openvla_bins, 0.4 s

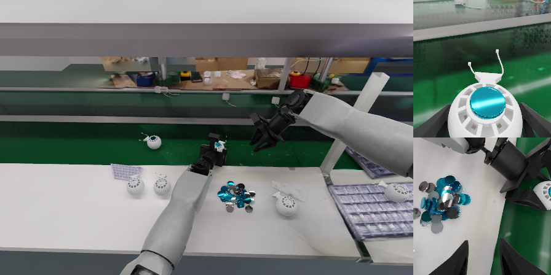R 177 32 748, -60 68 43, -21 -65 73, 31. L 49 52 928, 34 -34 88, 94 23 -27, 67. Base. Camera 672, 0 -74 -67

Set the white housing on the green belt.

128 128 128 128 128 128 94 130 127 127 128 128 128 140 128 128 128
